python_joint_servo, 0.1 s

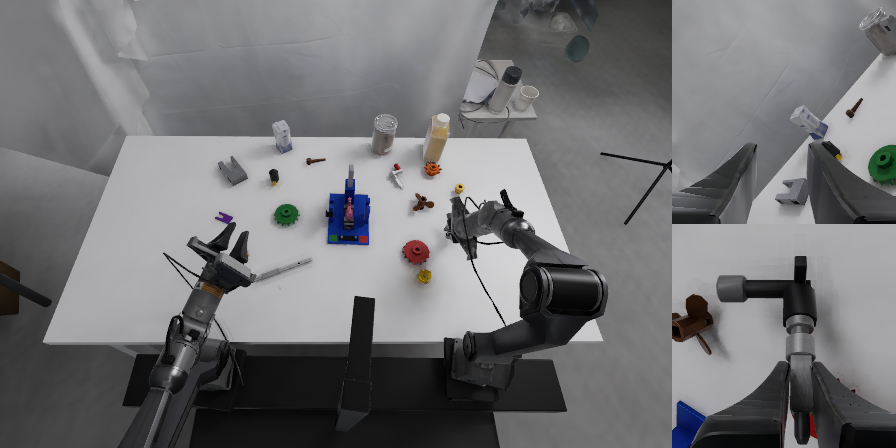R joints 11 88 -43 17 33 58, 315 -292 85, 37 13 -92, -90 -22 -39, 12. L joints -8 25 -6 27 -18 22, 223 234 245, 96 -28 -1, -19 -63 -76, 27. Camera -173 38 927, 52 -2 -85, -1 -100 2
right.servo_j([0.190, 1.533, -0.750, 0.291, 0.568, 1.019])
right.gripper.move(0.012)
left.servo_j([-0.141, 0.444, -0.100, 0.468, -0.314, 0.380])
left.gripper.move(0.027)

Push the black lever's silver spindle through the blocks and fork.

right.servo_j([0.255, 1.494, -0.723, 0.166, 0.470, 0.972])
right.gripper.move(0.000)
left.servo_j([-0.201, 0.530, -0.125, 0.535, -0.390, 0.515])
left.gripper.move(0.025)
